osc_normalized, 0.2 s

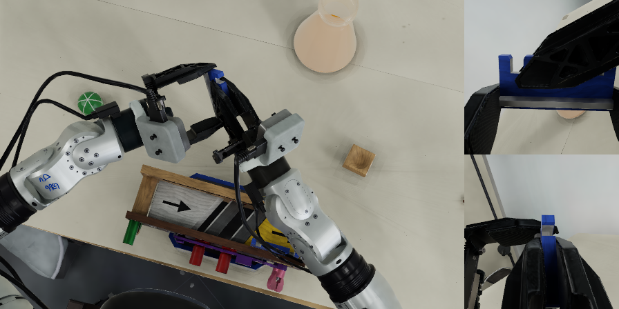R 356 26 242, 70 67 25, 71 -64 -28, 8. L 353 33 222, 60 -79 -10, -63 -38 -68, 65. Camera 102 -44 918, 25 6 -97, 22 -98 0

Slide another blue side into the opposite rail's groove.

[0.003, -0.003, -0.001, 0.000, 0.001, 0.005, 0.49, 0.006, -0.001, 0.000, 0.000, 0.000, 0.000, 0.40]
